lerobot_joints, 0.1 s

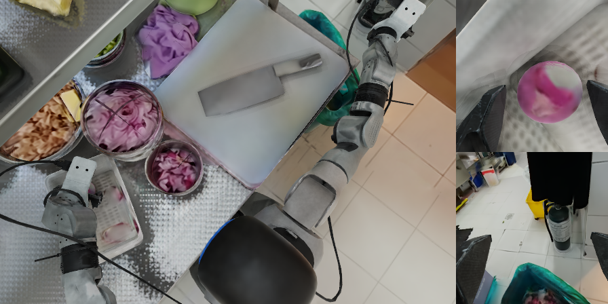R joints 1 -66 -53 58 58 16 -6, 98 -663 102, 27 -93 -26, -95 -20 -25, 81. L joints -95 47 -83 22 -39 52 -46, 399 121 30, 33 -17 -93, -89 -39 -24, 63. Camera 75 -4 870, 14 -18 -97, -79 -62 0
{"right_j1.pos": 0.9, "right_j2.pos": -65.9, "right_j3.pos": -53.5, "right_j4.pos": 57.7, "right_j5.pos": 57.7, "right_j6.pos": 15.5, "right_j7.pos": -6.5, "right_grip.pos": 99, "left_j1.pos": -95.2, "left_j2.pos": 47.4, "left_j3.pos": -83.3, "left_j4.pos": 22.1, "left_j5.pos": -39.2, "left_j6.pos": 51.8, "left_j7.pos": -45.6, "left_grip.pos": 76}

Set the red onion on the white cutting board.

{"right_j1.pos": 0.7, "right_j2.pos": -66.0, "right_j3.pos": -53.5, "right_j4.pos": 58.0, "right_j5.pos": 57.7, "right_j6.pos": 15.4, "right_j7.pos": -6.4, "right_grip.pos": 99, "left_j1.pos": -95.2, "left_j2.pos": 47.4, "left_j3.pos": -83.3, "left_j4.pos": 22.1, "left_j5.pos": -39.2, "left_j6.pos": 51.8, "left_j7.pos": -45.5, "left_grip.pos": 77}
